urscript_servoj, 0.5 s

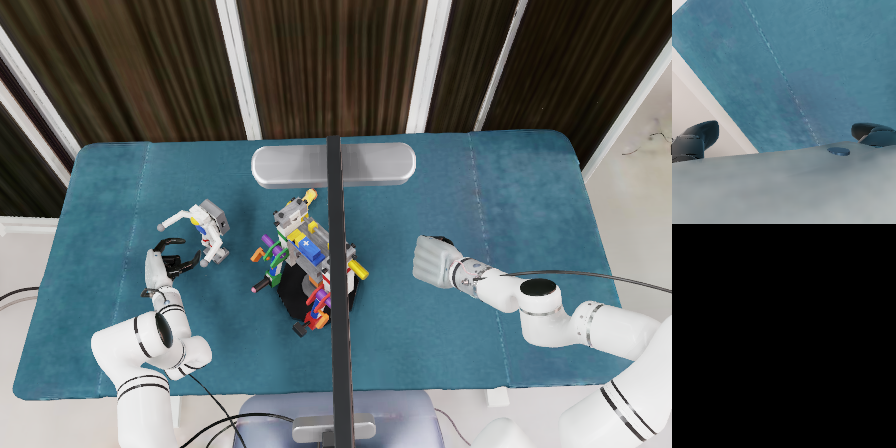R joints 46 -31 37 -123 -141 -12 18, 392 -250 257, 13 -49 -86, 47 79 -38, 103, tips -15 69 143, -23 159 147, -24 69 86, -40 74 74, -55 78 62. L joints -68 -97 23 -67 173 -66 124, 552 310 109, 72 -63 -30, 64 76 -7, 45, tips -11 90 127, 3 129 151, 10 72 83, 28 75 80, 45 79 71. Camera -43 0 1238, 49 -2 -87, -6 -100 -1
servoj([0.8092, -0.5399, 0.6454, -2.1517, -2.4584, -0.2021, 0.3187]) # right
rq_move(8) # right
set_thumb([-0.015, 0.069, 0.143]) # right
set_index([-0.023, 0.159, 0.147]) # right
set_middle([-0.024, 0.069, 0.086]) # right
set_ring([-0.040, 0.074, 0.074]) # right
set_little([-0.055, 0.078, 0.062]) # right
servoj([-1.1945, -1.6954, 0.4077, -1.1633, 3.0234, -1.1569, 2.1662]) # left
rq_move(148) # left
set_thumb([-0.011, 0.090, 0.127]) # left
set_index([0.003, 0.129, 0.151]) # left
set_middle([0.010, 0.072, 0.083]) # left
set_ring([0.028, 0.075, 0.080]) # left
set_little([0.045, 0.079, 0.071]) # left

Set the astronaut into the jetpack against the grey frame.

rq_move(0) # right
set_index([-0.023, 0.159, 0.148]) # right
servoj([-1.2093, -1.8204, 0.5537, -1.0100, 2.9929, -1.1691, 2.0526]) # left
rq_move(129) # left
set_index([0.003, 0.128, 0.151]) # left
